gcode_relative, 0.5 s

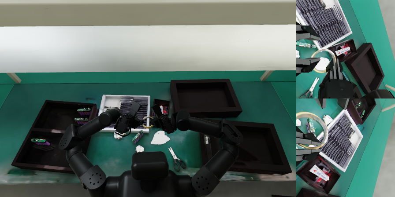R 447 -31 317, 57 41 -71, 59 -81 0, 11. L 411 58 373, 53 -36 -77, -56 -83 -1, 44. Camera -94 1 1337, 57 0 -82, -1 -100 0

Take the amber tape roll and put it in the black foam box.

T1 G91 G1 X51.5 Y-83.0 Z-39.4 A6.3 B3.3 C-10.0 S0.0
T2 G91 G1 X-0.3 Y-0.1 Z0.3 A0.0 B0.0 C0.0 S44.2
